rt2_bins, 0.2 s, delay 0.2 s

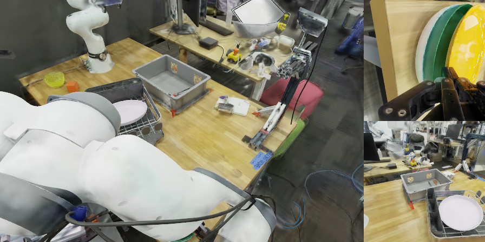R 381 -343 63, -6 74 -67, -5 67 74, 4. Camera 200 -510 822, 44 55 -71, 78 -62 0

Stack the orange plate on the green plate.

0 128 128 128 128 128 128 249
